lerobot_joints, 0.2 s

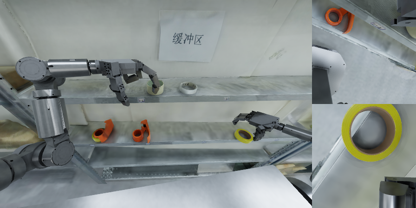R joints -109 41 -58 78 121 -54 82, 402 -699 95, -4 -10 -99, -100 9 3, 121, tips -60 -29 152, -101 -167 146, -76 -187 143, -6 -90 63. L joints -142 -103 -93 92 -63 -89 -153, 388 15 462, -38 -13 -91, 63 -76 -16, 103, tips -59 58 143, -83 173 130, -62 200 127, -11 105 32. Torso joints 194. Base. Head -8 40. Camera 53 -6 693, 76 -11 -64, -14 -99 1
{"right_j1.pos": -108.6, "right_j2.pos": 41.2, "right_j3.pos": -57.6, "right_j4.pos": 78.0, "right_j5.pos": 121.0, "right_j6.pos": -54.2, "right_j7.pos": 82.5, "right_grip.pos": 98, "right_thumb_x.pos": -59.6, "right_thumb_y.pos": -29.0, "right_thumb_z.pos": 151.6, "right_index_x.pos": -101.0, "right_index_y.pos": -167.0, "right_index_z.pos": 146.4, "right_middle_x.pos": -76.1, "right_middle_y.pos": -186.6, "right_middle_z.pos": 143.1, "right_ring_x.pos": -5.8, "right_ring_y.pos": -89.7, "right_ring_z.pos": 62.8, "left_j1.pos": -142.2, "left_j2.pos": -102.9, "left_j3.pos": -92.7, "left_j4.pos": 92.1, "left_j5.pos": -62.8, "left_j6.pos": -88.8, "left_j7.pos": -153.1, "left_grip.pos": 80, "left_thumb_x.pos": -59.2, "left_thumb_y.pos": 58.2, "left_thumb_z.pos": 143.0, "left_index_x.pos": -83.2, "left_index_y.pos": 172.7, "left_index_z.pos": 130.1, "left_middle_x.pos": -61.9, "left_middle_y.pos": 199.8, "left_middle_z.pos": 127.0, "left_ring_x.pos": -11.2, "left_ring_y.pos": 104.8, "left_ring_z.pos": 32.0, "t1.pos": 193.7, "forward.pos": 0.0, "left.pos": 0.0, "turn_left.pos": 0.0, "pan.pos": -7.9, "tilt.pos": 40.0}

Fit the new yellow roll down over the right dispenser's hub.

{"right_j1.pos": -107.5, "right_j2.pos": 41.4, "right_j3.pos": -57.9, "right_j4.pos": 75.8, "right_j5.pos": 121.5, "right_j6.pos": -55.4, "right_j7.pos": 80.9, "right_grip.pos": 100, "right_thumb_x.pos": -59.7, "right_thumb_y.pos": -29.0, "right_thumb_z.pos": 151.6, "right_index_x.pos": -100.4, "right_index_y.pos": -166.1, "right_index_z.pos": 146.5, "right_middle_x.pos": -76.1, "right_middle_y.pos": -186.6, "right_middle_z.pos": 143.1, "right_ring_x.pos": -5.8, "right_ring_y.pos": -89.8, "right_ring_z.pos": 63.0, "left_j1.pos": -142.2, "left_j2.pos": -102.9, "left_j3.pos": -92.7, "left_j4.pos": 92.1, "left_j5.pos": -62.8, "left_j6.pos": -88.8, "left_j7.pos": -153.1, "left_grip.pos": 81, "left_thumb_x.pos": -59.2, "left_thumb_y.pos": 58.2, "left_thumb_z.pos": 143.0, "left_index_x.pos": -82.8, "left_index_y.pos": 172.0, "left_index_z.pos": 130.1, "left_middle_x.pos": -61.5, "left_middle_y.pos": 199.0, "left_middle_z.pos": 127.2, "left_ring_x.pos": -11.1, "left_ring_y.pos": 104.8, "left_ring_z.pos": 32.2, "t1.pos": 193.7, "forward.pos": 0.0, "left.pos": 0.0, "turn_left.pos": 0.0, "pan.pos": -7.8, "tilt.pos": 39.9}
